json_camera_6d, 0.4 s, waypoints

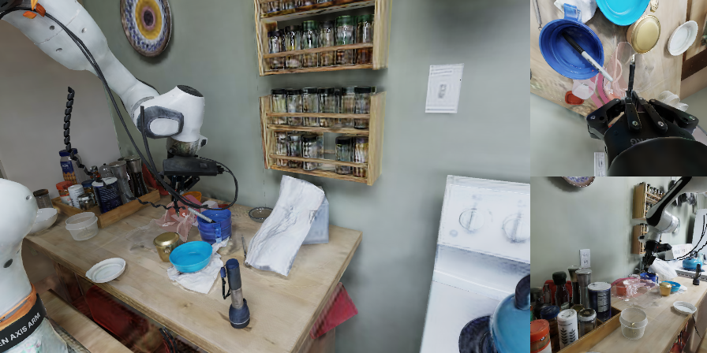R -282 63 940, -27 82 50, -89 -2 -45, 10. Camera 508, -8 -93 -35
{"arm": {"position": [-0.282, 0.063, 0.940], "rotation": [0.356, 0.569, -0.742, -0.895, -0.022, -0.446], "gripper": 0.010}}

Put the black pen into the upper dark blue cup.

{"arm": {"position": [-0.205, 0.033, 0.935], "rotation": [0.570, 0.714, -0.406, -0.715, 0.188, -0.674], "gripper": 0.000}}
